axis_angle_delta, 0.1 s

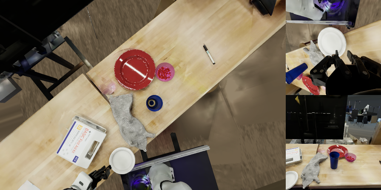R 194 266 78, 4 -43 -90, -1 90 -43, 37. Camera 459 -26 897, 7 -3 -100, -30 -95 0

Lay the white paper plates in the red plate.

position: -0.5 1.1 -0.1; rotation: -0.26 0.86 -0.44 2.0; gripper: 3.8
